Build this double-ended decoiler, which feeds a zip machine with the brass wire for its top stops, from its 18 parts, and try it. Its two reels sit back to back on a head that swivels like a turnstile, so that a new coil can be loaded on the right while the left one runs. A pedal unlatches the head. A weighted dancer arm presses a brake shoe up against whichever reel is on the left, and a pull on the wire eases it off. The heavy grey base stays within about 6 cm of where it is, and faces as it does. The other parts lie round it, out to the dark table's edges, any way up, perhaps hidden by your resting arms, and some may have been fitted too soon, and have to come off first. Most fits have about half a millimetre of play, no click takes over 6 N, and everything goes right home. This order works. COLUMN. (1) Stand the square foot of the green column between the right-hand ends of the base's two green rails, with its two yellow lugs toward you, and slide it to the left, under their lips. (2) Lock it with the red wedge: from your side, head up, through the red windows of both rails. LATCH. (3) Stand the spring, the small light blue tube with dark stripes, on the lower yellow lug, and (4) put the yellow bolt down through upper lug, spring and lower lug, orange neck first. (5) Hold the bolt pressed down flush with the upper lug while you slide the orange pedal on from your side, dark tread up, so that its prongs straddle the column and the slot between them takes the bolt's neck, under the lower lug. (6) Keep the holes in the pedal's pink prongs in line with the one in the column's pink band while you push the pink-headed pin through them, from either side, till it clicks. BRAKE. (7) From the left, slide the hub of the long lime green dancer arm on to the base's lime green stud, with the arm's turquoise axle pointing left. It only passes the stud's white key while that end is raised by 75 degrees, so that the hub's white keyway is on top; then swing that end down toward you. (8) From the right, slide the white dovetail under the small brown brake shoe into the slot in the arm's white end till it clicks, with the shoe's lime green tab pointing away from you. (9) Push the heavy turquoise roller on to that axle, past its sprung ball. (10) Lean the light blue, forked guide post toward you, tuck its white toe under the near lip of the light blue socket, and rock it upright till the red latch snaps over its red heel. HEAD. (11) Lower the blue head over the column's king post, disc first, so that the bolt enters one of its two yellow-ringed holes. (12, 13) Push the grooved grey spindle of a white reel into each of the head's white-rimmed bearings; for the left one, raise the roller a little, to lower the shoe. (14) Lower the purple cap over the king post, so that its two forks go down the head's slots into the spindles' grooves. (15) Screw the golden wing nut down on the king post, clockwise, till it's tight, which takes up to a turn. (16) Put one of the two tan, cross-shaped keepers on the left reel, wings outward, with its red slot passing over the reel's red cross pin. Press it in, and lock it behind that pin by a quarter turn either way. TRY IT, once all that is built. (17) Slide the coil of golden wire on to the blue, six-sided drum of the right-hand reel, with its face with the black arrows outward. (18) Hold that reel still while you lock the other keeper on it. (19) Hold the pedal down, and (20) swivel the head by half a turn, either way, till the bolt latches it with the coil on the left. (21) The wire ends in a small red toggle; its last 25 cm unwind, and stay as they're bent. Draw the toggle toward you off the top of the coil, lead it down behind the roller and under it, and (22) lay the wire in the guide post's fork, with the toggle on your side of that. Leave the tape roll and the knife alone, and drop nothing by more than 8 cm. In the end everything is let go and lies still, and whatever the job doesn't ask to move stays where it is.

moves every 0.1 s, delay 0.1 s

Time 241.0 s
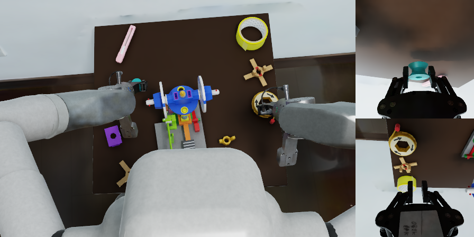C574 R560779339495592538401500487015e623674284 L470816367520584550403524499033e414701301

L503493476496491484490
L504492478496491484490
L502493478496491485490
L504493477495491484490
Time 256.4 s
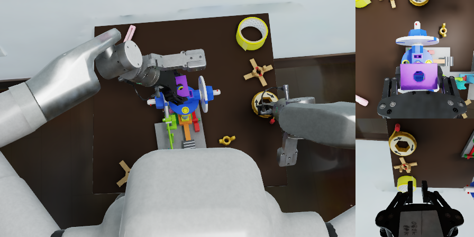C574 R560779339495592538401500487015e623674284 L503768346551586509516501401056e405697296

L505508503
L503505502
L502505501
L501506501
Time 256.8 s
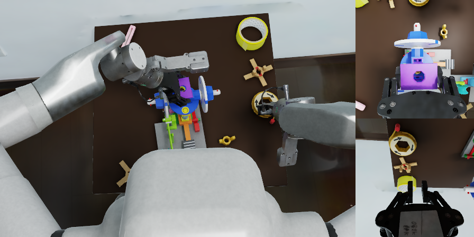C574 R560779339495592538401500487015e623674284 L504770347551586509516501401056e407699297

L501507501
L501507501
L501506501
L500503500
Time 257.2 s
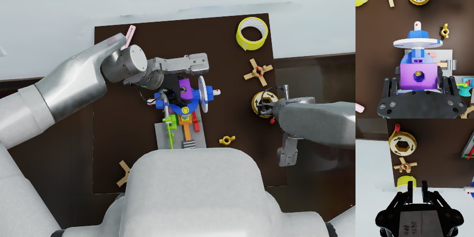C574 R560779339495592538401500487015e623674284 L504773347551586509516501401056e407700297

hold
hold
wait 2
L501501501500501501490
L502504500500502503490
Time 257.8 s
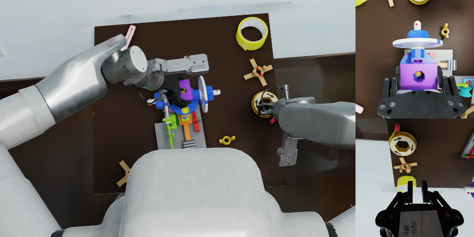C574 R560779339495592538401500487015e623674284 L504774347551586509516501401056e408701297

L503504500
L502504500
L500505501
L500507500
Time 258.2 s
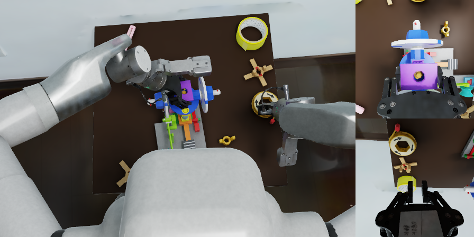C574 R560779339495592538401500487015e623674284 L505776347549587508514501401056e409701298

L500507500
L500507500
L500506500
L500505500
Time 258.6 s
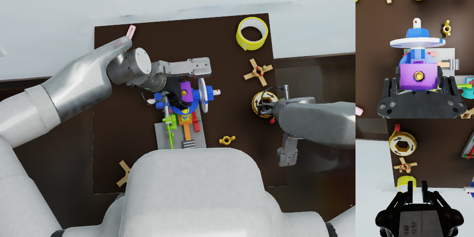C574 R560779339495592538401500487015e623674284 L505778347549587508514501401056e410702298

L500505500
L500506500
L500506500
L500505500
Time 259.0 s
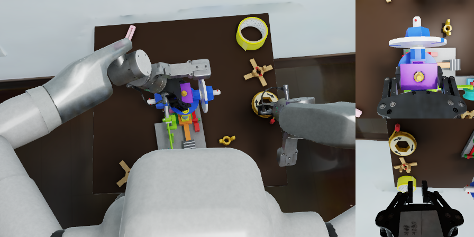C574 R560779339495592538401500487015e623674284 L505780347549587508514501401056e410702298

L500505500
L500505500
L500504500
L500502500
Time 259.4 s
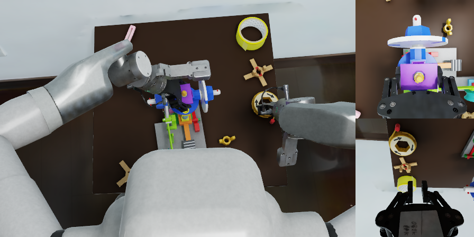C574 R560779339495592538401500487015e622674284 L505781347549587508514501401056e410703298

L499502500
L500500500
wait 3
R491511495496499499540
R482523491492498498540 L500500500
R480523491492498498538 L500499500
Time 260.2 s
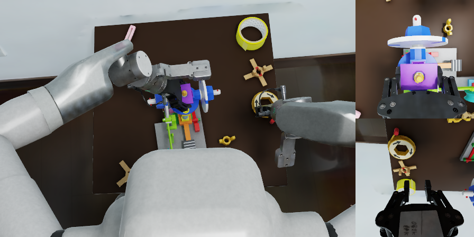C574 R558782337496594534401501486036e620675287 L505781347549587508514501401056e410703298

R481524492492498499519 L500499500500500500514
R479526491491497499508 L500500500500500500513
R481524491491497499500 L501499500500500500510
R480524491491498499500 L496492500
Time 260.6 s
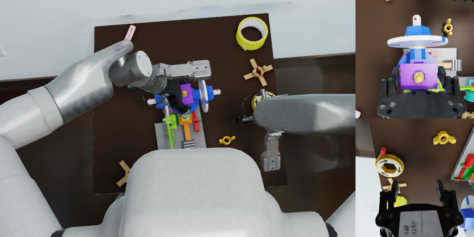C574 R550792333497598522401501483063e612680298 L505782347549587508515501401066e410703298

R479526491491498499500 L492485499
R480523491492497499500 L491483500
R481523491492498499500 L489476499
R479525491491498499500 L485470497
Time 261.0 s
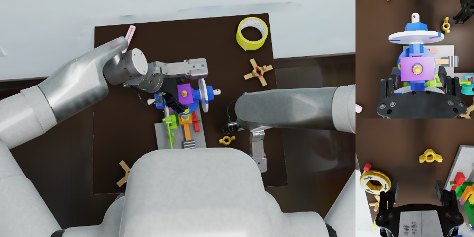C574 R543802329499600509402501480064e602686305 L502776346549587507514500401067e407700297

R480525491492497499500 L484468499
R488514496496498500500 L478476494
R496504498 L471483489
L471489488
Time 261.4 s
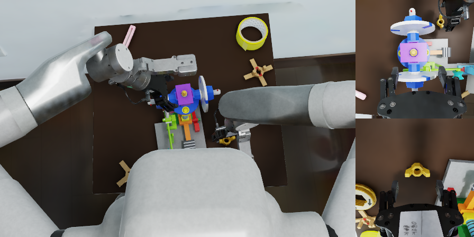C574 R537809326500600500403500477064e594691309 L495766343549587508514501401067e400695292

L472497488
L470505486
L469510485
L470513484
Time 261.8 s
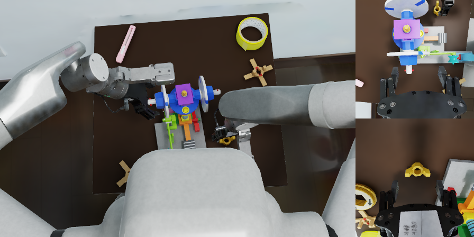C574 R537809326500600500403500477064e594691309 L483766338549587508514501401067e391691283

L470514484
L471515484
L471515484e487499474
L471515484e488498474
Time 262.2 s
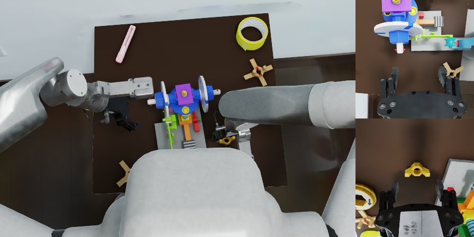C574 R537809326500600500403500477064e594691309 L471771332549587508514502401067e385689274

L474513486
L483508491
L486506491
L486505491
